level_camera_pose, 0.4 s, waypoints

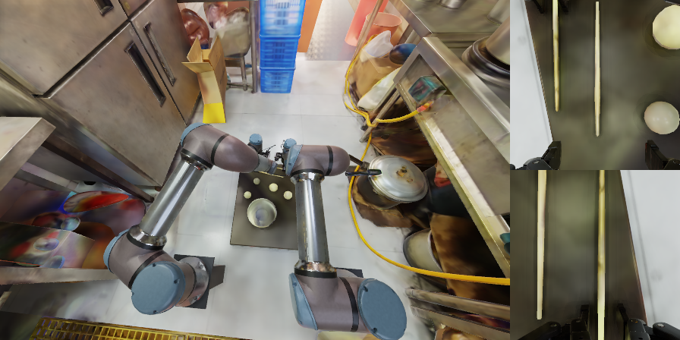R 193 1123 645, 0 100 0, 26 0 97, 32. L -19 1050 626, 0 100 1, -28 0 -96, 88. Camera 1197, -3 87 49, 100 3 0
R548781411500600500526500597032 L495763406500600501472500404088

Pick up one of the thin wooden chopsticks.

R548781411500600500526500597029 L495763406500600500472500404088
